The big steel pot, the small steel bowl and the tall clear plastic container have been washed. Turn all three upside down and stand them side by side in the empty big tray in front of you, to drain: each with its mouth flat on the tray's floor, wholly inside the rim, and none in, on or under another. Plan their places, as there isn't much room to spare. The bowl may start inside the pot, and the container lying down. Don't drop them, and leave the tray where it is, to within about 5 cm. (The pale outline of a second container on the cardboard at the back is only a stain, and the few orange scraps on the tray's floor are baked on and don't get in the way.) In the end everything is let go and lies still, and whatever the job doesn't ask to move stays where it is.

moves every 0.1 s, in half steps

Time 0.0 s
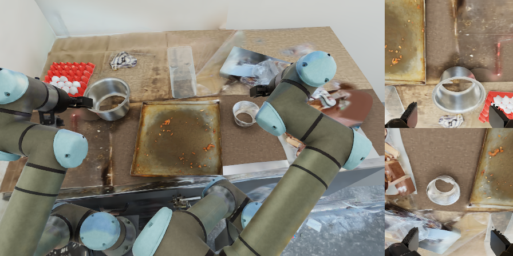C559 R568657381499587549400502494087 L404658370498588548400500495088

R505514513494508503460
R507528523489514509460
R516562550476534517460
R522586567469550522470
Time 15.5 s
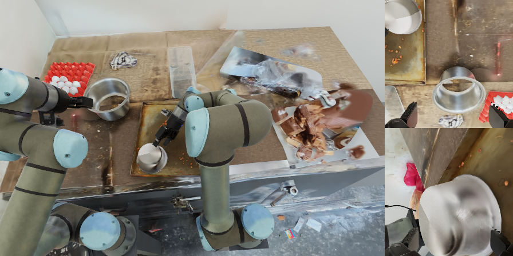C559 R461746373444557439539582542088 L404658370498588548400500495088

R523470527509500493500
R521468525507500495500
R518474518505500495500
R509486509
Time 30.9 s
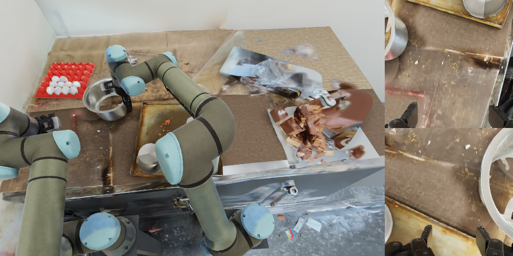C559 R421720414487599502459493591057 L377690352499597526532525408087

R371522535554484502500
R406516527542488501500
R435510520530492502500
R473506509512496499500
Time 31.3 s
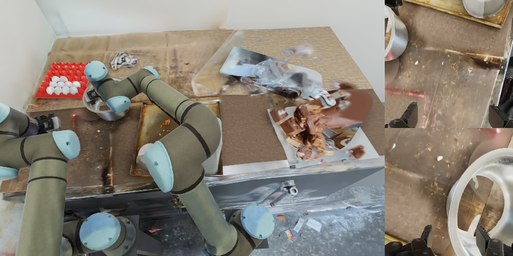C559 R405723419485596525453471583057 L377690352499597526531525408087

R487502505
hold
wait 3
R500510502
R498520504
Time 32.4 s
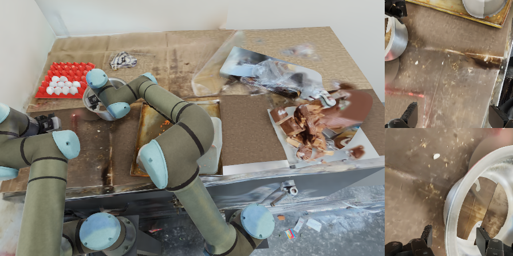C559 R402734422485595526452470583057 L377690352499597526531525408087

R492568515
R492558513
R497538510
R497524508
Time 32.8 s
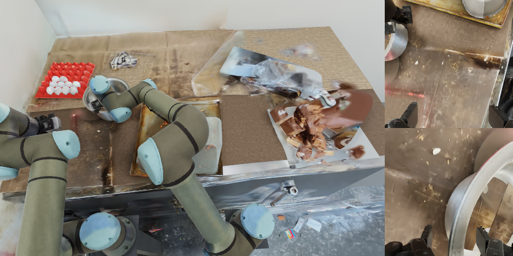C559 R400744423485596526452470583057 L377690352499597526531525408087

R499506506
R500504504
hold
hold
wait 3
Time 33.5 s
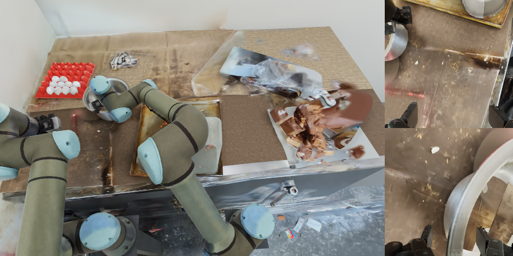C559 R400745424485595526452470583057 L377690352499597526531525408087

R500500500500500500460
R500500500500500500460
R500500500500500500460
R500500500500500500461
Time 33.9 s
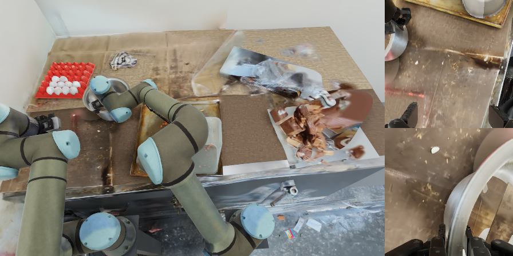C559 R400745424485595526452470583020 L377690352499597526531525408087

R500500500500500500477
R500500500500500500483
R500500500500500500483
R500500500500500500483
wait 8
R500490500
R500478500
R502448498500502500490
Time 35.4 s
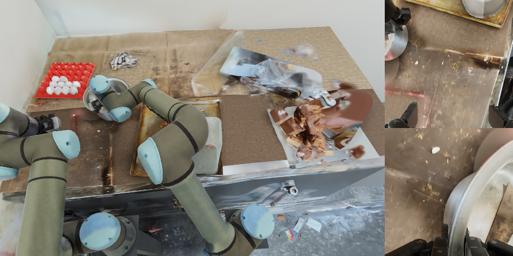C559 R400743424486596525452471583017 L377690352499597526531525408087

R502422496500504500490
R516398486492518497490
R525390477485528494490
R543384463471542490490
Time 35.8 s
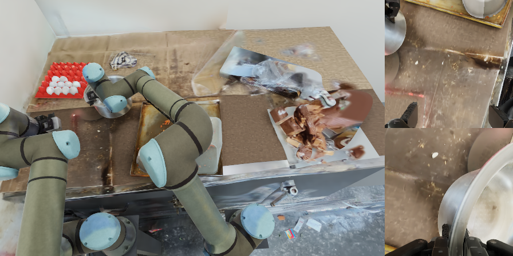C559 R404728421492598519462479590016 L377690352499597526531525408087

R551390460465548490490
R563398461457552491490
R565404463455552493490
R568416470452550496490
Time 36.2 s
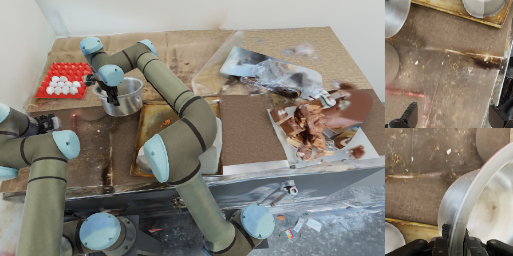C559 R415710413500600493492507599016 L377690352499597526531525408087

R566430472450550498490
R565440478449548504490
R563444479449546508490
R560456483450546512490
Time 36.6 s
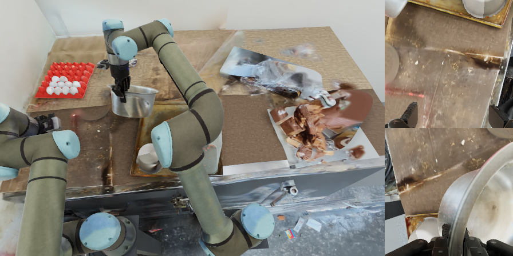C559 R427700409491592462520539590016 L377690352499597526531525408087

R558460487450546514490
R556470489449546520490
R554470488451544524490
R549476492452544528490
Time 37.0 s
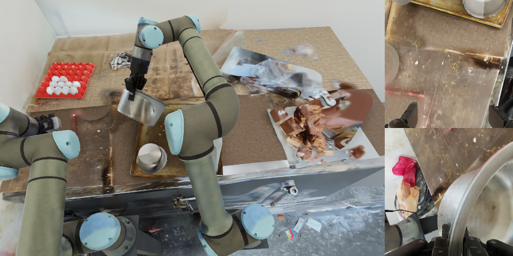C559 R437696407467574441536568564016 L377690352499597526531525408087

R549476496454542529490
R545476497456542533490
R542474499459542535490
R538476503461542540490
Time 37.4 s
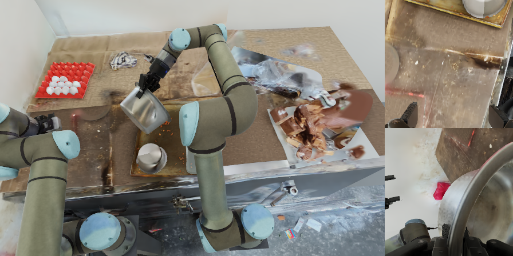C559 R446692407437546437533589532016 L377690352499597526531525408087

R538480505465542542490
R534488506466542546490
R531492508470542549490
R529500512472542551490
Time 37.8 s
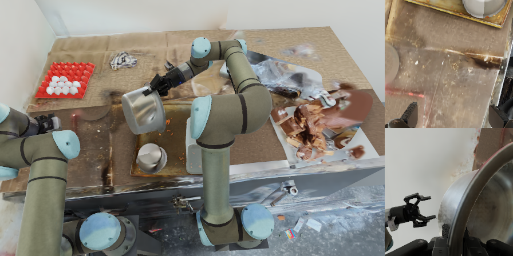C559 R452690408414511451510599506016 L377690352499597526531525408087

R529506514474542551490
R523520513481536544490
R519530512485530539490
R511546509491518525490
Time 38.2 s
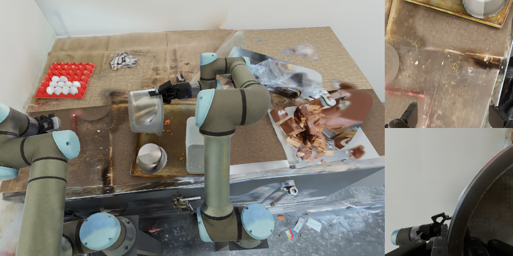C559 R456695411406482471483598495018 L377690352499597526531525408087

R507554505494510515482
R514548502499502506482
R524538503500502504483
R541526509498500504490
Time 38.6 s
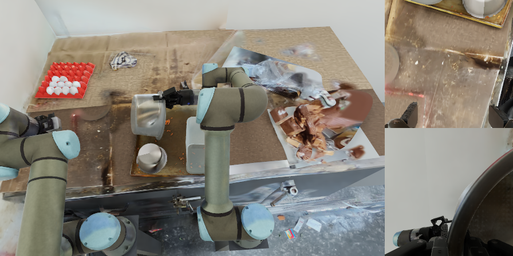C559 R459703412406477474478597494018 L377690352499597526531525408087

R551524512497500506490
R559524515497498508490
R557526515499500508490
R553530514497500506490
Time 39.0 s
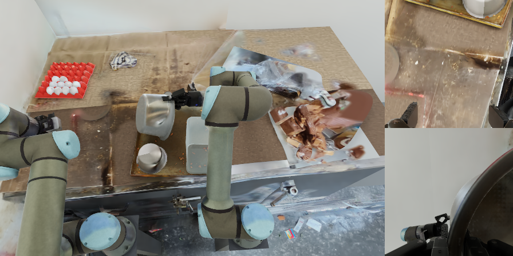C559 R469707414407472474473596493017 L377690352499597526531525408087

R549532514
R535526508
R524518505500500502490
R510508501
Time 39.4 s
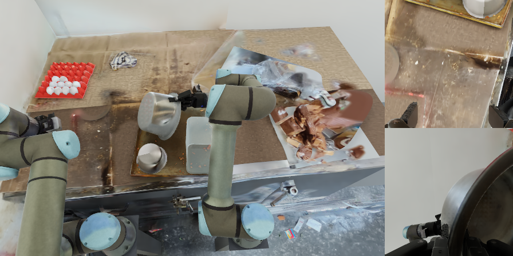C559 R475711416408471474472596492016 L377690352499597526531525408087

R504504500
hold
hold
R504500500500500498540
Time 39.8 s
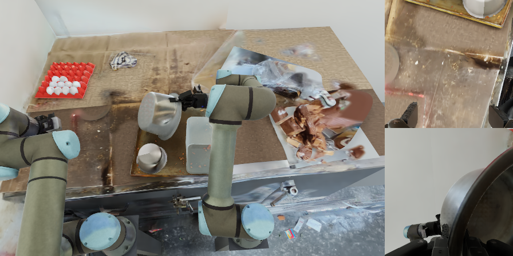C559 R475712416408471474472596492016 L377690352499597526531525408087

R508502503500500496540
R516504504503500490540
R521504507503500488540
R528502505504500486540
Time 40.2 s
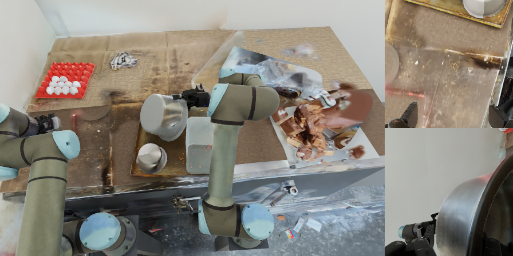C559 R478713417406476474477597493059 L377690352499597526531525408087

R527504507504500486535
R528506505504500486523
R527510507504500484510
R526530505506500481500
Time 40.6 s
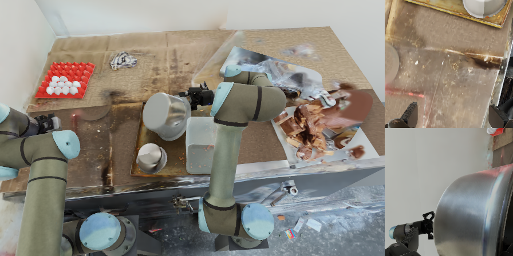C559 R483715418405486473486599496088 L377690352499597526531525408087

R524546505507500477500
R522564505507500475500
R523570507507500473500
R527568507507500473500
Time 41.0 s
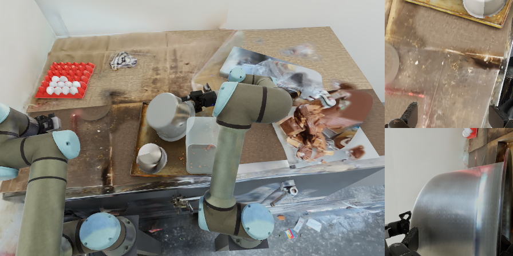C559 R487727420404503473502600501088 L377690352499597526531525408087

R531564508507500475500
R535556508507500479500
R536554506507500479500
R534544506504500480500
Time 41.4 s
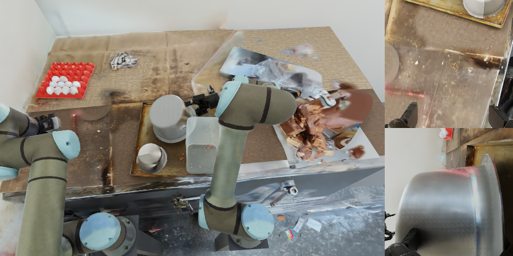C559 R493738421405517474517599505088 L377690352499597526531525408087

R530540506504500480500
R527532507504500480500
R526528505507500479500
R524518505507500475500
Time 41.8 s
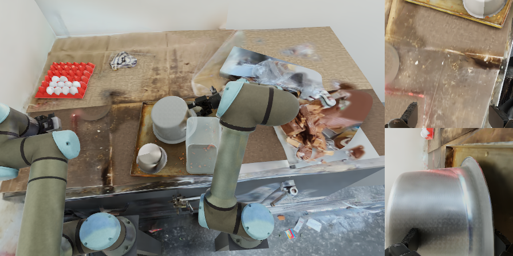C559 R498744422408530474529595508088 L377690352499597526531525408087

R522512505507500473500
R523498507507500473500
R523490507507500475500
R531464508506500483500
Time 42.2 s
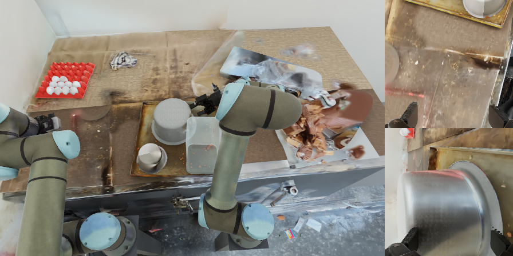C559 R502744424414546476544589512088 L377690352499597526531525408087

R537448509503500490500
R551420508
R559408509
R556416507
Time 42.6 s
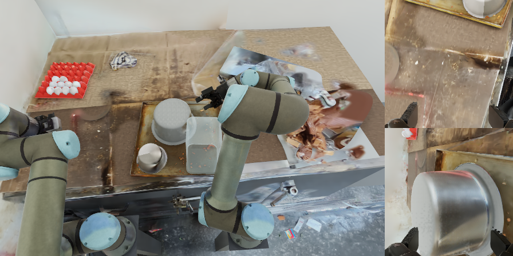C559 R511731425416548476546588513088 L377690352499597526531525408087

R544436505
R524468501
R510484499
hold
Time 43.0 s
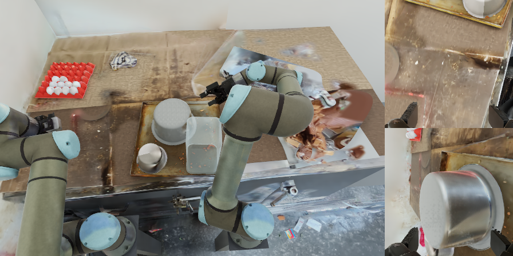C559 R515725426416548476546588513088 L377690352499597526531525408087

hold
hold
hold
hold
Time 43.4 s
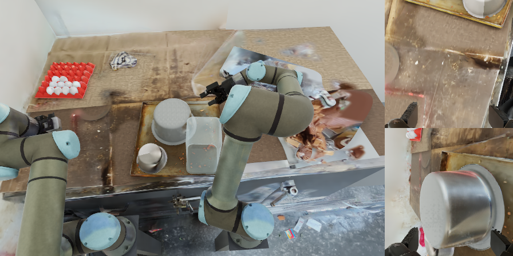C559 R515725426416548476546588513088 L377690352499597526531525408087

hold
hold
hold
hold
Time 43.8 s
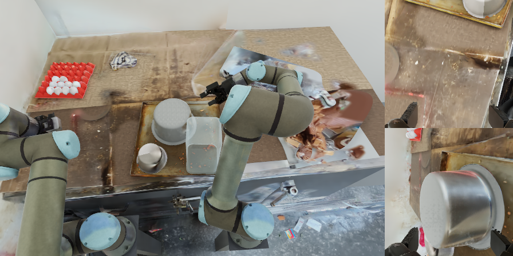C559 R515725426416548476546588513088 L377690352499597526531525408087

hold
hold
hold
hold
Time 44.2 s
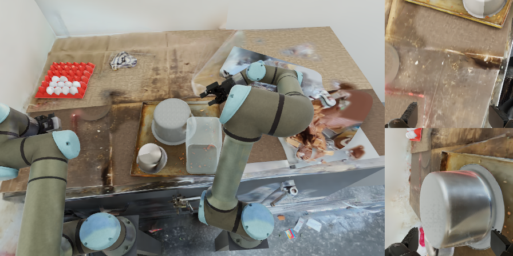C559 R515725426416548476546588513088 L377690352499597526531525408087

done
